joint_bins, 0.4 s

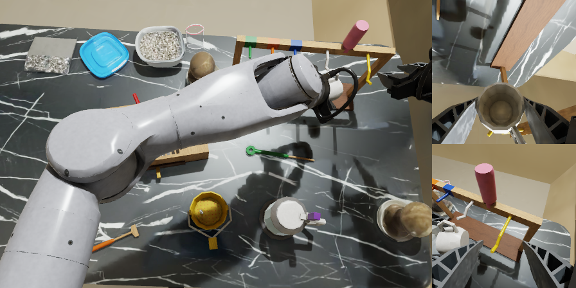R joints 34 -8 -42 -92 83 34 17, 522 -377 278, 66 27 -70, 38 -93 0, 49. L joints 12 -95 0 -60 109 -43 0, 509 -268 205, 36 -58 -73, 91 39 13, 52. Camera 164 3 854, 30 -3 -95, 3 -100 4

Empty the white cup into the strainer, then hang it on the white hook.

128 128 128 128 128 128 128 154 129 127 131 135 132 136 132 121
